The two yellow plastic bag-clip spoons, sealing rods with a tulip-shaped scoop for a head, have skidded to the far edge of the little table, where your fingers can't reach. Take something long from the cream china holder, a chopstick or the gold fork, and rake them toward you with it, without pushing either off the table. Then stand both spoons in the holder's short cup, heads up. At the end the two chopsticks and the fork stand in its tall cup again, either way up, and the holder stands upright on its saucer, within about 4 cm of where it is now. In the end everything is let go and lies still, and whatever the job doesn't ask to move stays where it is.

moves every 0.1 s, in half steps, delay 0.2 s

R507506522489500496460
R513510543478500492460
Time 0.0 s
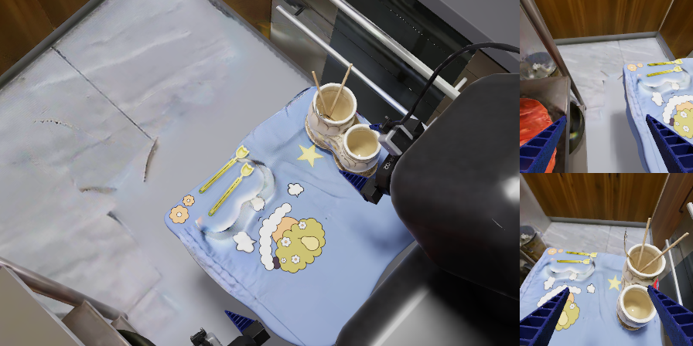C573 R545779347429554546555502583104e643703287 L477785266450559563577498564104e548704182

R515506567476498488460
R515508572470498488466
R516508576469498486478
R519512574471498485492
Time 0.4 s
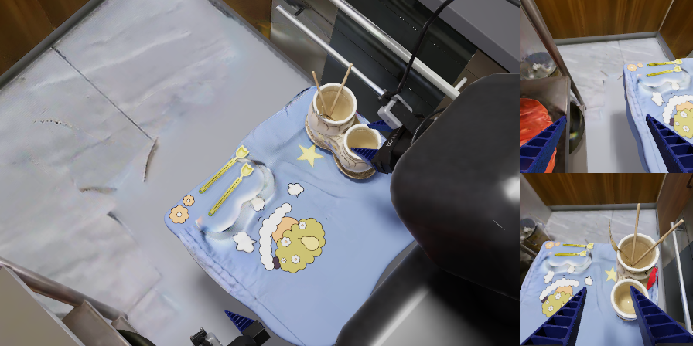C573 R549782358434568532556516581045e646702307 L477785266450559563577498564104e548704182

R521512575471498485500
R522514577469498486500
R520514568475498487500
R518514559479500486500
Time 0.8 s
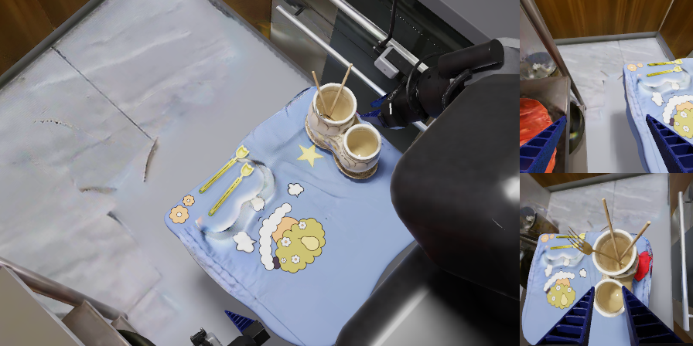C573 R553785371441580512557530577037e644695335 L477785266450559563577498564104e548704182

R511508530489500493500
R502500516
hold
hold
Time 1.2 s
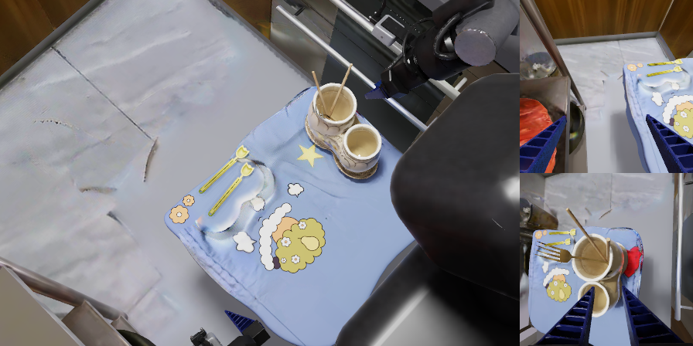C573 R555786379446584505558534574037e638692347 L477785266450559563577498564104e548704182

hold
R484502512
R467502526498500501500
R459500532
R460502534
R461502531497502500500
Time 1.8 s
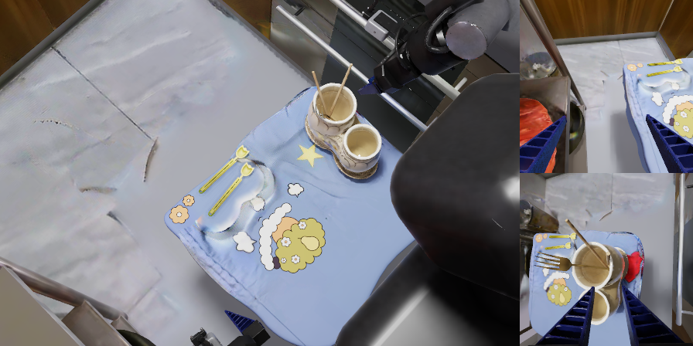C573 R550787383445583505558534574037e634694349 L477785266450559563577498564104e548704182

R459502529
R478502517500500500463
R494500505500500500463
R502502499500500500478
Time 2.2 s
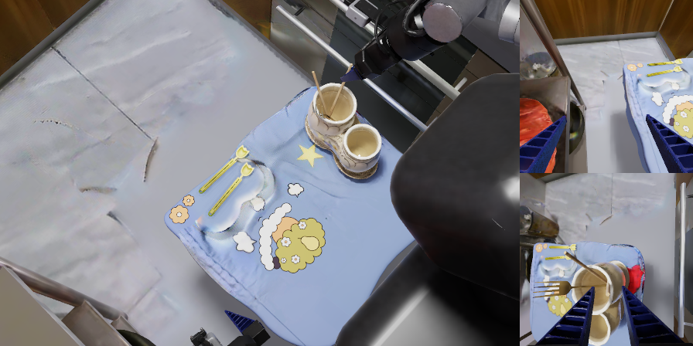C573 R543787389445583504559535573022e627696351 L477785266450559563577498564104e548704182

hold
hold
hold
R507468509
R515436519
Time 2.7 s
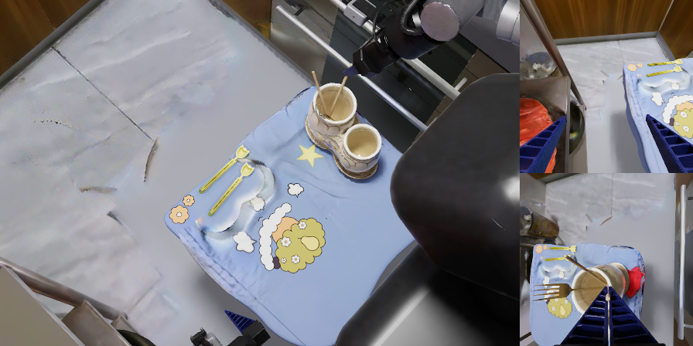C573 R543787389445583505559535573004e628695352 L477785266450559563577498564104e548704182

R513402526503494500497
R512390516506490501497
R505384503511482501497
R500386487514474499497
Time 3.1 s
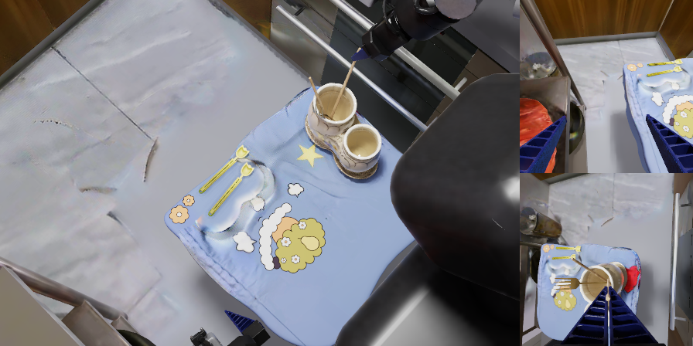C573 R546769392445583504556534575004e632687355 L477785266450559563577498564104e548704182

R496386482517470499497
R495386481516470500497
R485420448516470498497
R473452420517470499497
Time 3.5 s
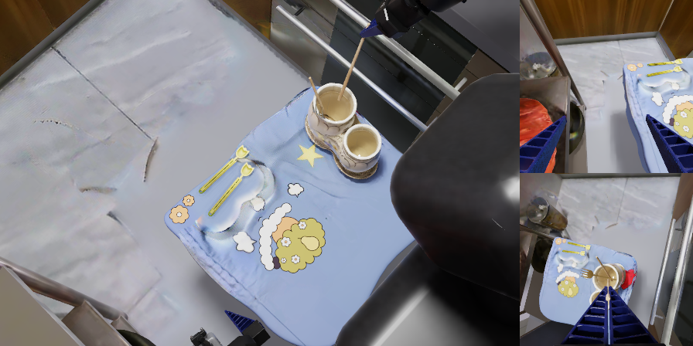C573 R546746389444583501540525588004e638674358 L477785266450559563577498564104e548704182

R462486396516468500497
R453504397516472500497
R435526406510476500497
R422542423507480499497
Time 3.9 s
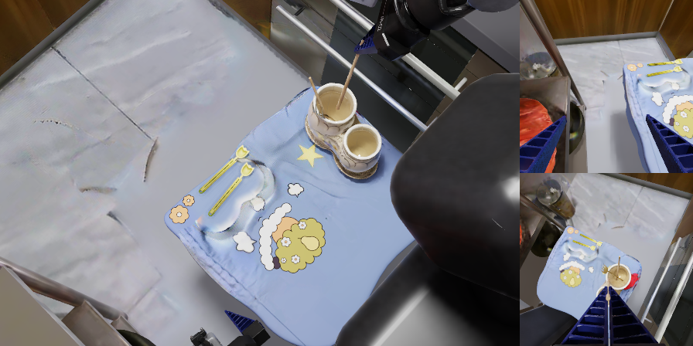C573 R539741371445583500521513597004e636673359 L477785266450559563577498564104e548704182

R413552441507484499497
R410558453506486501497
R411560461506490501497
R414562461504490499497
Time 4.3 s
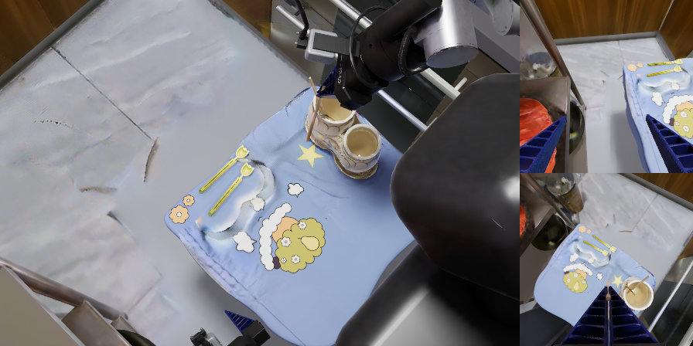C573 R521752358445583498509508599004e622688360 L477785266450559563577498564104e548704182

R412562459504490499497
R413564464506490498497
R414564461506490498497
R412562465506490501497
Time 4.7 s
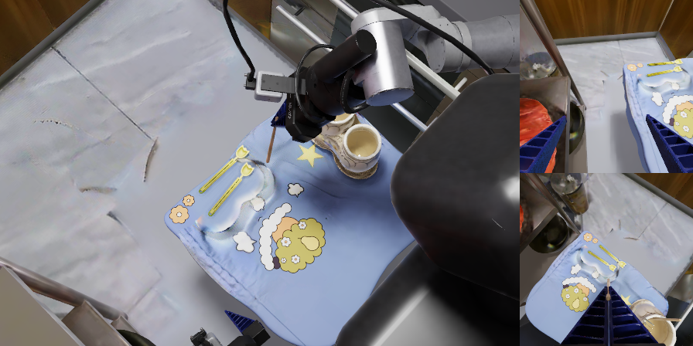C573 R503765350445584497501504600004e604701356 L477785266450559563577498564104e548704182

R425554469504492499497
R440546478504494499497
R467522490
R493506501
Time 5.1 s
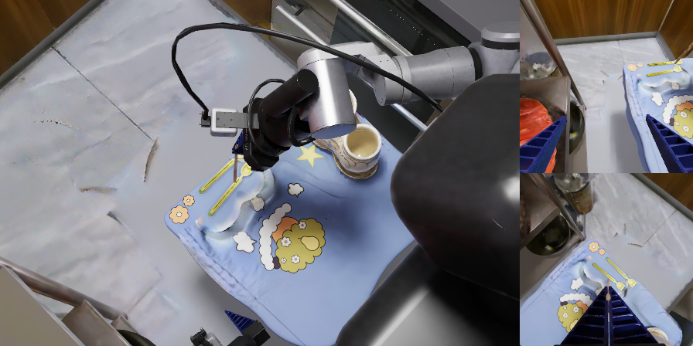C573 R487776343445584497495501600004e589706350 L477785266450559563577498564104e548704182

R498498504
R498498504
R498498504
hold
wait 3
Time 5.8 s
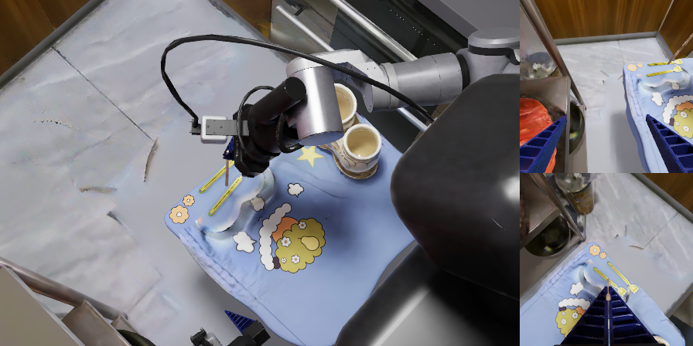C573 R486777342445584497494500600004e585707348 L477785266450559563577498564104e548704182

hold
R480514490
R460528481
R456536473
R465538481
R483540488
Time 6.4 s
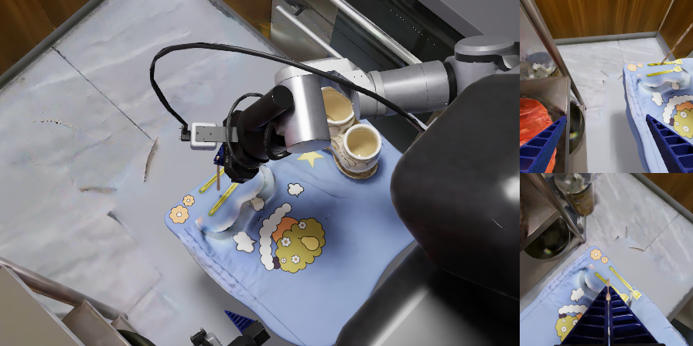C573 R479782339445584497495500600004e580708345 L477785266450559563577498564104e548704182

R496538495
R511524491
R519510482
R526502477
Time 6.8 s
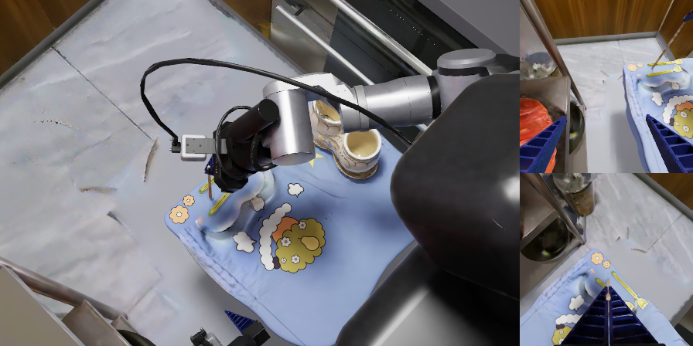C573 R478788338445584497495500600004e577710342 L477785266450559563577498564104e548704182

R531502478
R534502476
R536502474
R538502478
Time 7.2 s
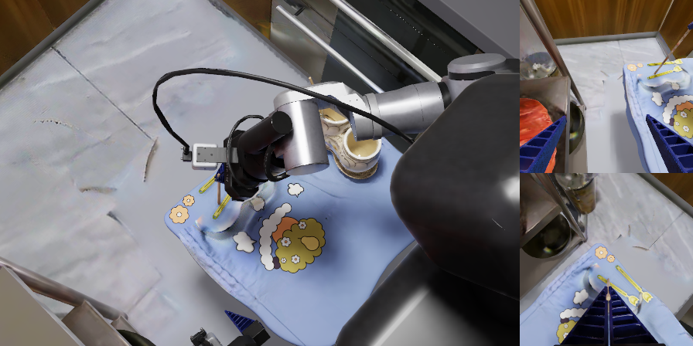C573 R483788334445584497495500600004e583712341 L477785266450559563577498564104e548704182

R539502482
R518502514
R499500541
R492498565
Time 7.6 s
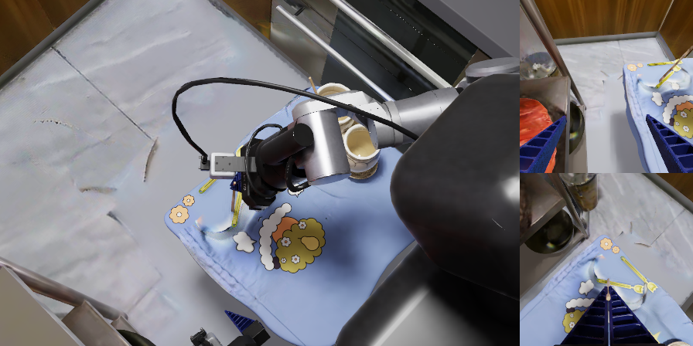C573 R490789332446584496494500600004e588713342 L477785266450559563577498564104e548704182

R498500565
R505500562
R510498555
R523500536
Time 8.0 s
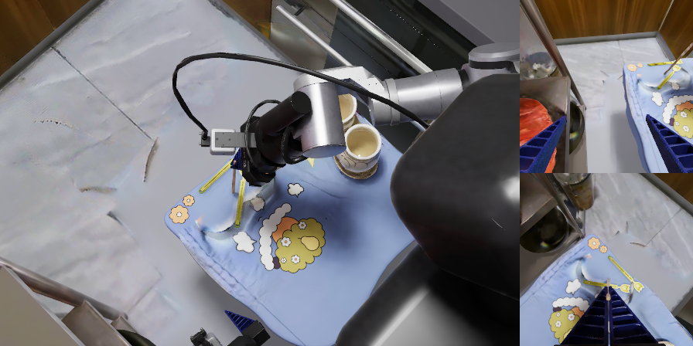C573 R489789344446584497494500600004e589710346 L477785266450559563577498564104e548704182

R533500520
R544502501
R550500496
R554500488
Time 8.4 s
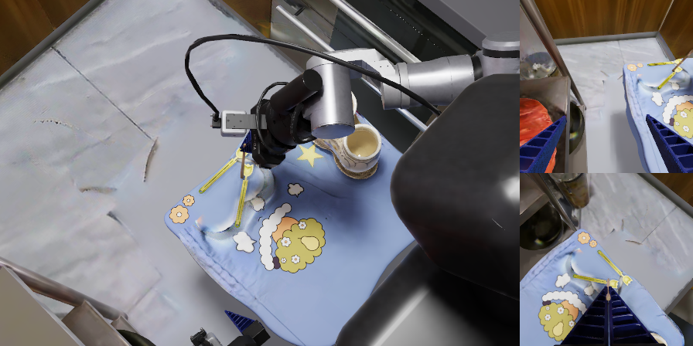C573 R495789350446584497494500600004e594708348 L477785266450559563577498564104e548704182

R556498484
R556498477
R555500473
R550500463
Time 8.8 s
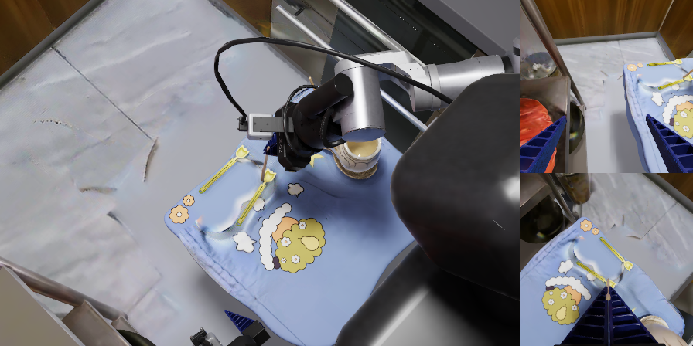C573 R507788347446584497494500600004e605708348 L477785266450559563577498564104e548704182

R548500457
R544500453
R540500451
R533500444
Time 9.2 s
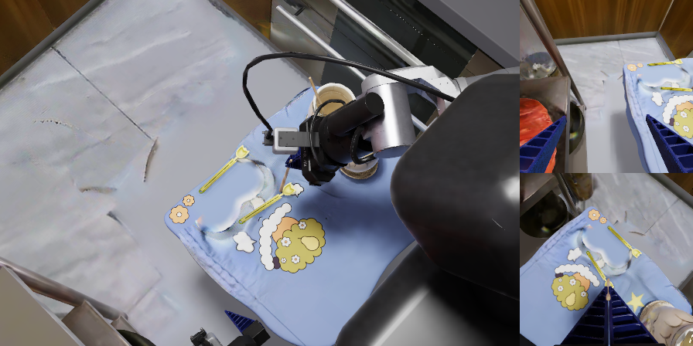C573 R517788340445584498495499600004e615709344 L477785266450559563577498564104e548704182

R529502439
R519500437
R514500441
R510486457
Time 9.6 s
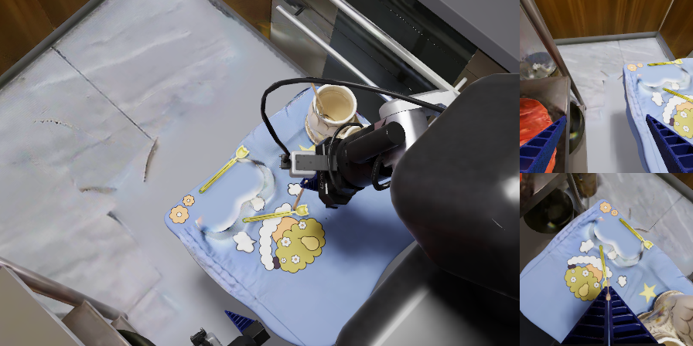C573 R522789329445584498495499600004e621710339 L477785266450559563577498564104e548704182

R508472468
R483460498
R465456520
R428466541
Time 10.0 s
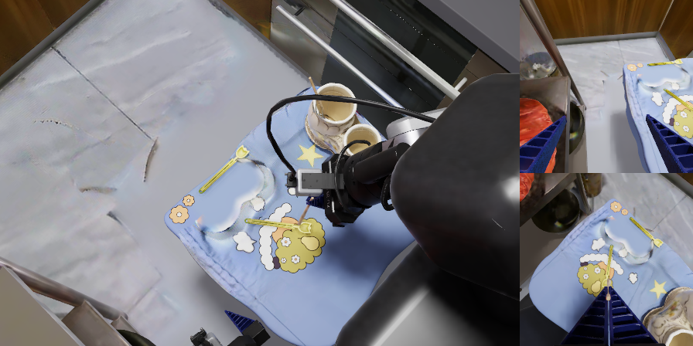C573 R523784323446584497494500600004e619712337 L477785266450559563577498564104e548704182

R406482548
R399488556
R401490555
R401490555
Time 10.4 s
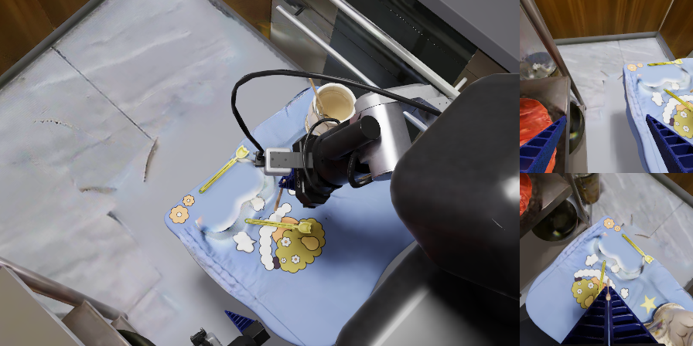C573 R506779333445584497494500600004e606712342 L477785266450559563577498564104e548704182

R401490555
R414492546
R431494539
R465498520
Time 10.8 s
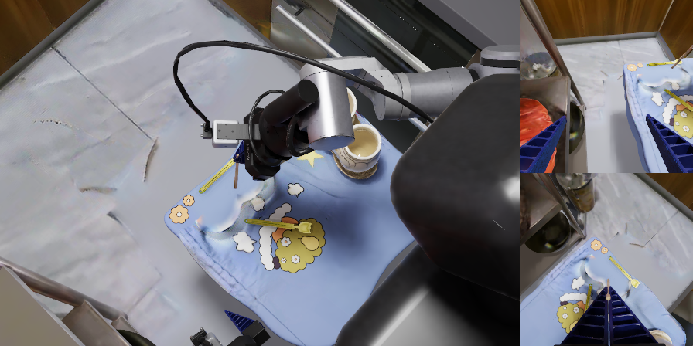C573 R486777343445584497494500600004e589710345 L477785266450559563577498564104e548704182

R489498506
hold
hold
hold
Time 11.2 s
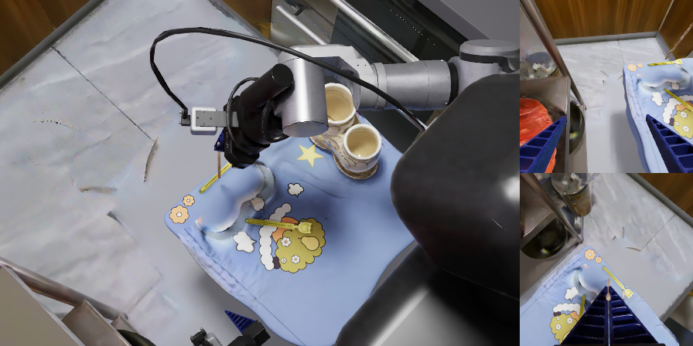C573 R482777346445584497494500600004e581709345 L477785266450559563577498564104e548704182

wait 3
R479514509500500503497
R458528518501500504497
R457534523
R463536521500500503497
R480538513
R496540508
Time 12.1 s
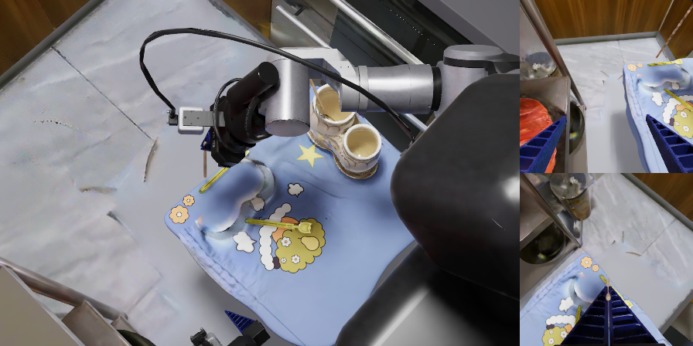C573 R473784349443582496493500600004e576708343 L477785266450559563577498564104e548704182

R509522493
R519506482
R530500474
R539500469e543512507
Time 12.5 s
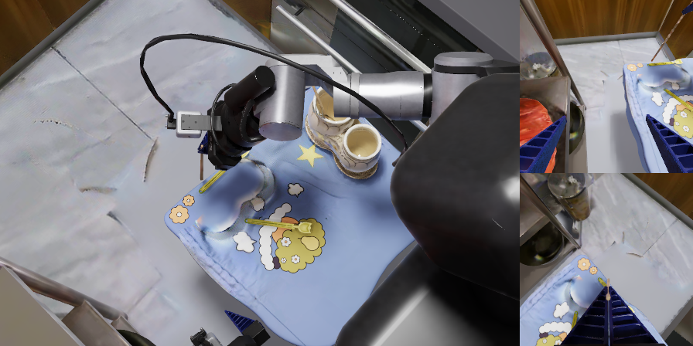C573 R474788347442582497494500600004e575709341 L477785266450559563577498564104e548704182

R543500471e548510506
R546500474
R526500510
R506500546
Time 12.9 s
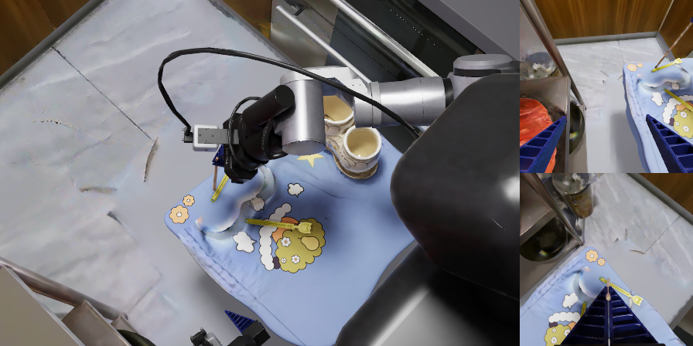C573 R483788342443582497494500600004e582711342 L477785266450559563577498564104e548704182

R503498572
R508498572
R515498565
R520498558
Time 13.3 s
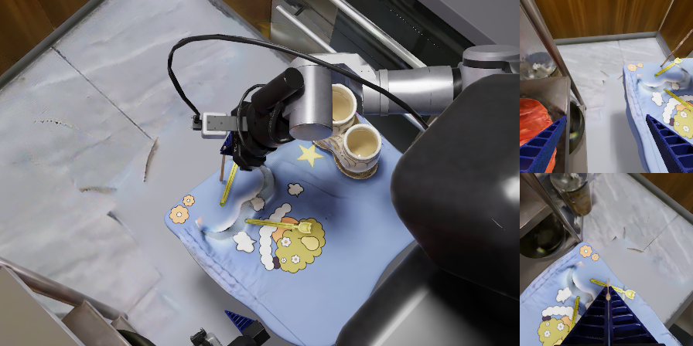C573 R484789351443582496493501600004e585710345 L477785266450559563577498564104e548704182

R528498536
R538498519
R546500500
R552498495
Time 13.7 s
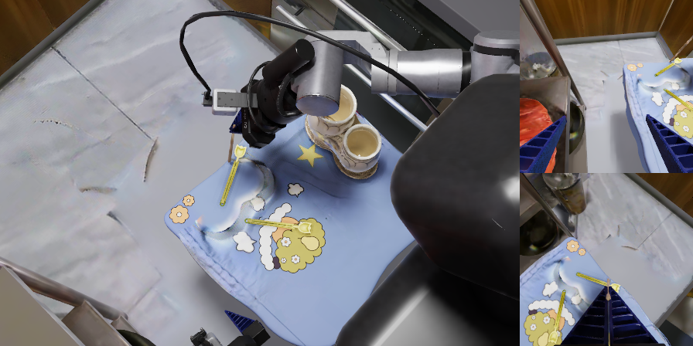C573 R490789359443582497494500600004e590708349 L477785266450559563577498564104e548704182

R557498488
R558500483
R556500474
R553498471
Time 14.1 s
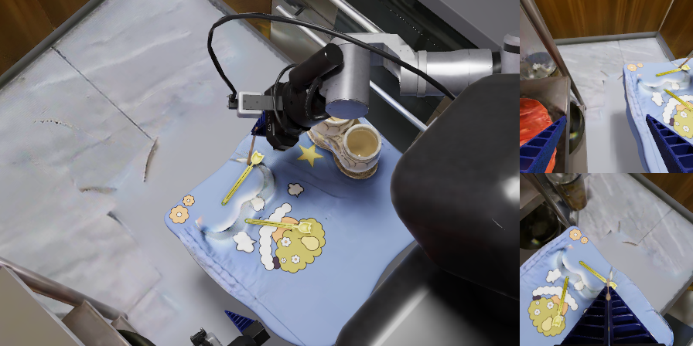C573 R501789356443582497494500600004e601708348 L477785266450559563577498564104e548704182

R550498463
R546500459
R540500454
R536500452
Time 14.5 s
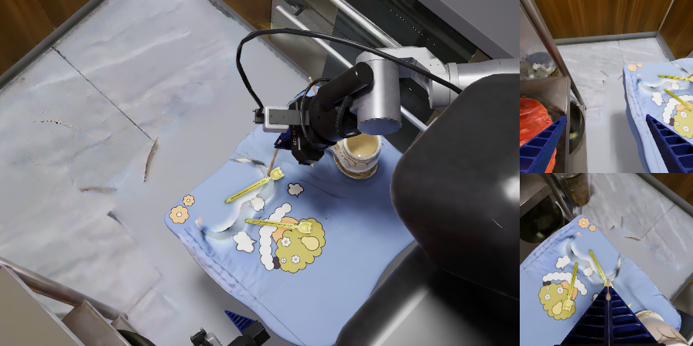C573 R511789349442582497494500600004e612709345 L477785266450559563577498564104e548704182

R529500449
R523500452
R514478466
R509458485
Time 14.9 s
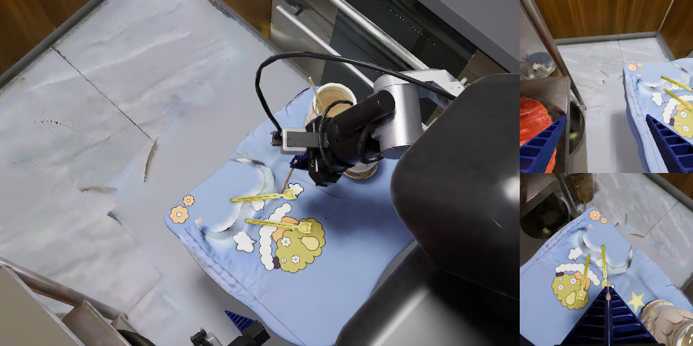C573 R517789339443582497494500600004e618709342 L477785266450559563577498564104e548704182

R514438517
R523426533
R533416548499502498497
R540410555
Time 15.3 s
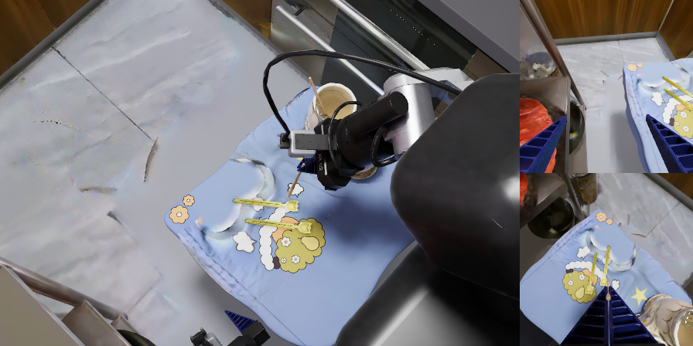C573 R521777340443582496494501600004e623705344 L477785266450559563577498564104e548704182

R542408564500502500497e544430540
R544408560497502500497e544424534
R545408561
R545410564499502498497
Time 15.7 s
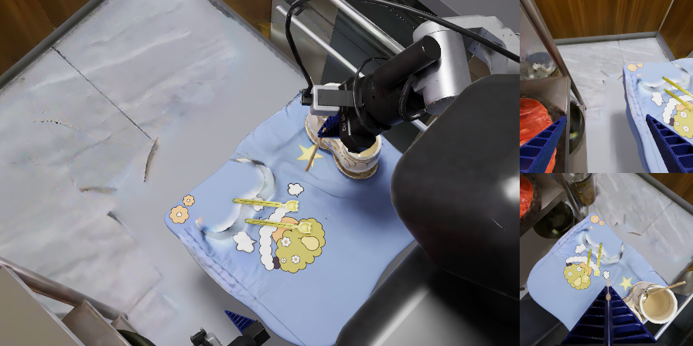C573 R530759350444582493495505600004e632691352 L477785266450559563577498564104e548704182

R538424574
R531436592499502498497
R517472609
R502500620499504498497
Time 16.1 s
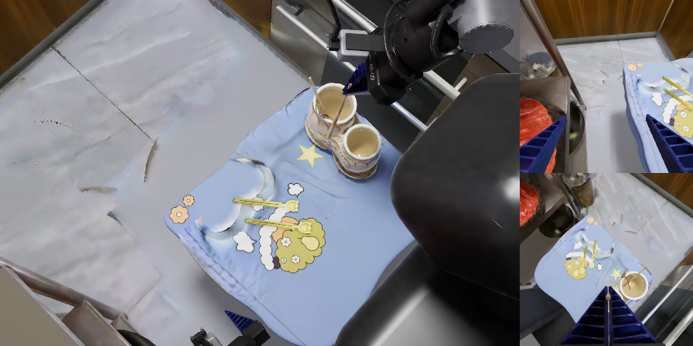C573 R538743364445583491495508600004e637676358 L477785266450559563577498564104e548704182

R498514601496504498497
R495514585496504498497
R496508544
R498500514
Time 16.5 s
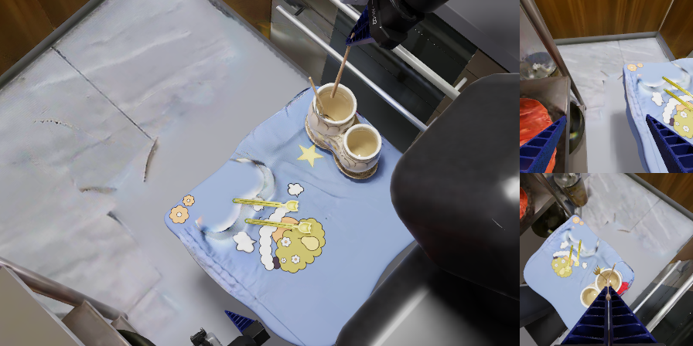C573 R538744385445583490496510599004e633674361 L477785266450559563577498564104e548704182

hold
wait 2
R500532497
R499562496
R498592491500502497497
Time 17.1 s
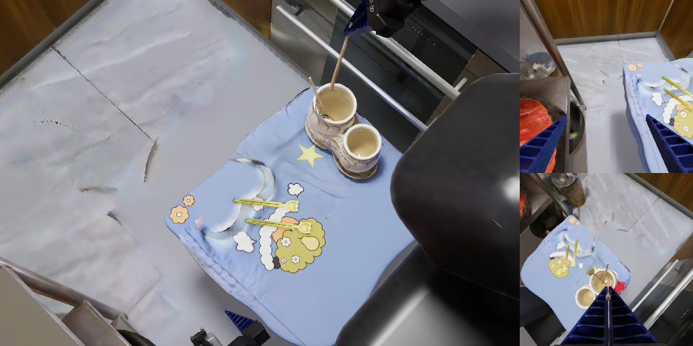C573 R538746387445583490497509600004e630678361 L477785266450559563577498564104e548704182

R498602491
R499598488
R501592494
R499572496
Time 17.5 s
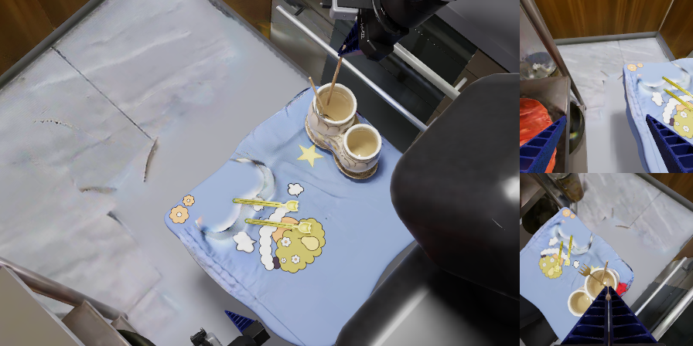C573 R537766385446584491498509600004e627687359 L477785266450559563577498564104e548704182

R498552497
R497540500
R499542498
R500524500502500499525
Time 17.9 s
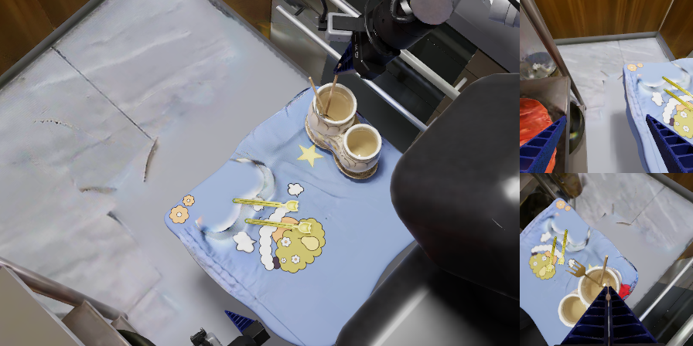C573 R537779383446584491498510600004e624693356 L477785266450559563577498564104e548704182

R500506503502500499525
R498498504500500500517
hold
hold
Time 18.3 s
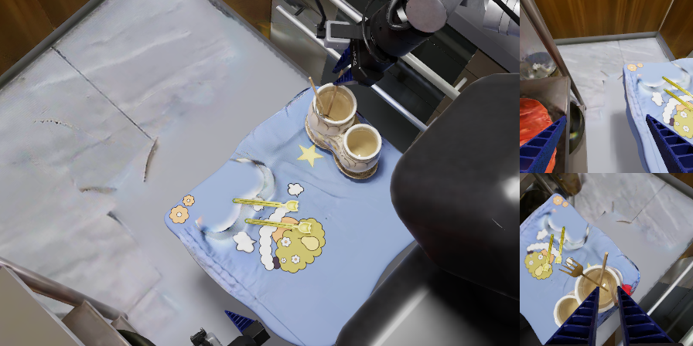C573 R537782383446584491498510600027e623695355 L477785266450559563577498564104e548704182

hold
hold
hold
hold
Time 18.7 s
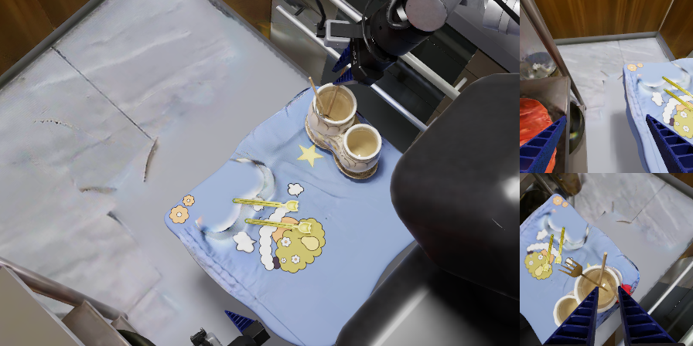C573 R537782384447584491498510600027e624694356 L477785266450559563577498564104e548704182

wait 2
R514472502
R526442505
R513432477
R489436440503502500500
R468452413
R457464406504500502500
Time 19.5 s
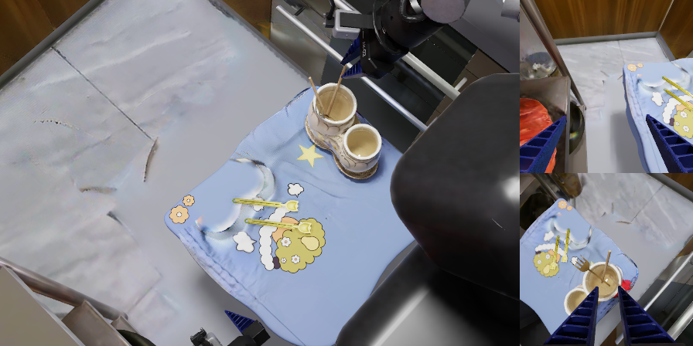C573 R539769379447584492500509600027e629690356 L477785266450559563577498564104e548704182

R454496402
R452522400503500500500
R463556420503504500500
R471580437501502502500
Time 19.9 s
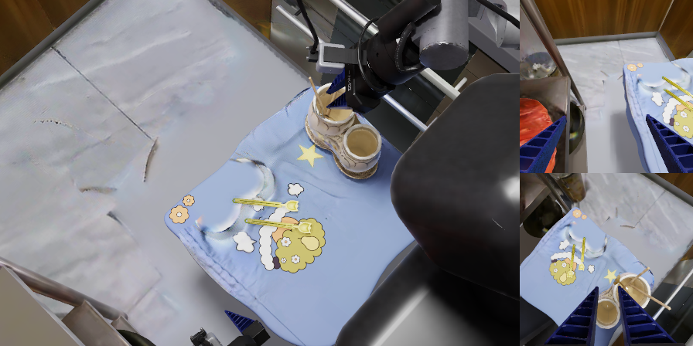C573 R530768361447585496502506600027e628694352 L477785266450559563577498564104e548704182

R483598450502504499500
R483600455502506499500
R483602455
R485602458502504499500
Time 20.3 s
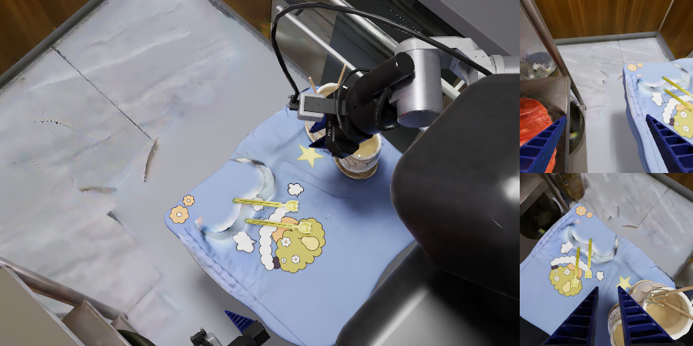C573 R524786350446584500505503600027e622706343 L477785266450559563577498564104e548704182

R486604460503506498500
R487604457500506497500
R487602457502504499500
R485602461503504498500
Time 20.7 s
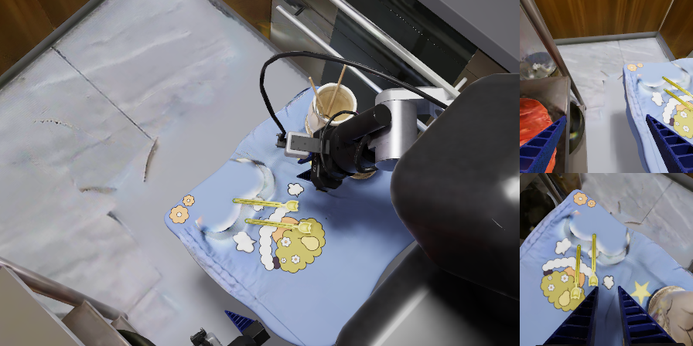C573 R520807341446584503508502600027e613716332 L477785266450559563577498564104e548704182

R489586466
R492570473502504499500
R497538490
R502512496
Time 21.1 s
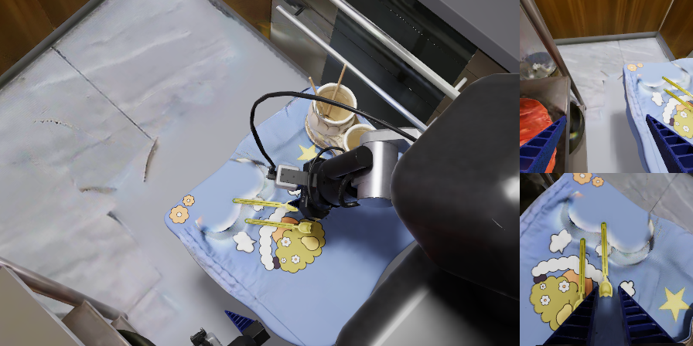C573 R517825334447585506510500599027e604721323 L477785266450559563577498564104e548704182

R498500504
hold
hold
hold
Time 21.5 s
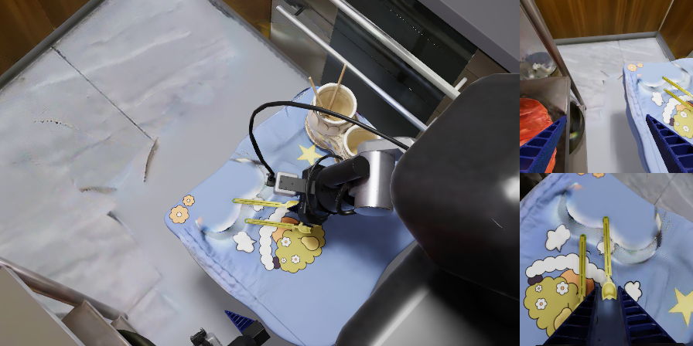C573 R517827334448585506511500599027e601722321 L477785266450559563577498564104e548704182

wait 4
R493510501
R484520502500498500500
R481526502
R484528502
R486528501502498499500
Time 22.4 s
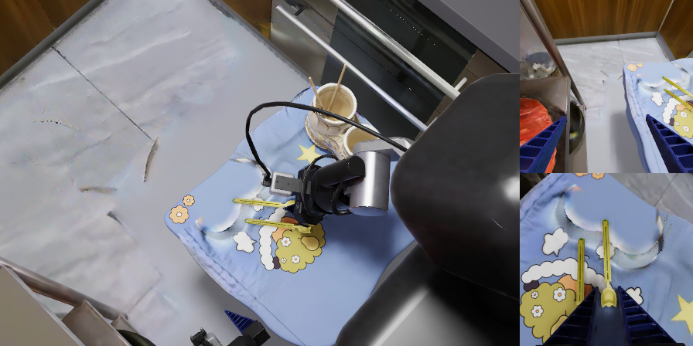C573 R514830334447584506511500599027e596722322 L477785266450559563577498564104e548704182

R486528501
R493518501500498500473
R501508502499498498473e489496511
R504502502500498497487
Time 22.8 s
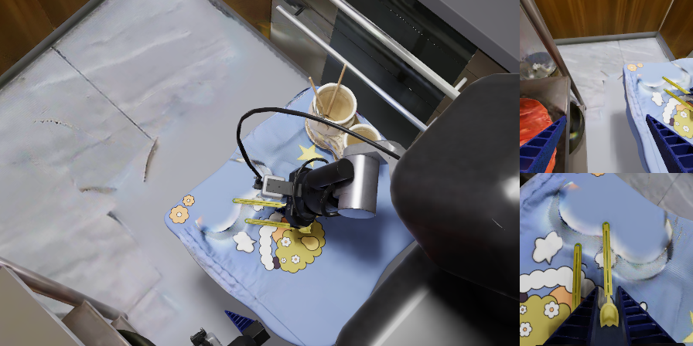C573 R510834334446584505510500600014e588721322 L477785266450559563577498564104e548704182

R504502502502498499492
R506502501500500500492
R506502501500500500492
R507470499
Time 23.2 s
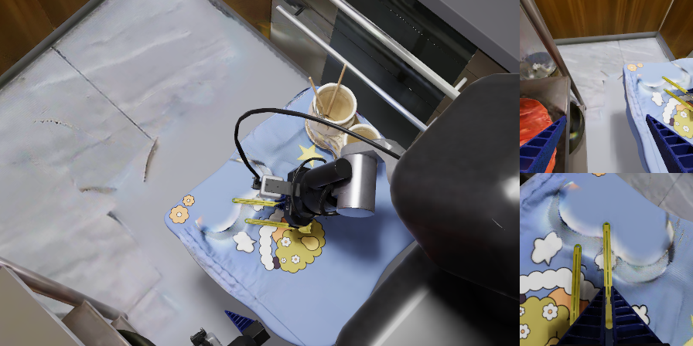C573 R510834335447584505509500600009e589721323 L477785266450559563577498564104e548704182

R506436501500500497492
R519416511507492489492
R530410519511484481492
R540418525514482476492e537480554
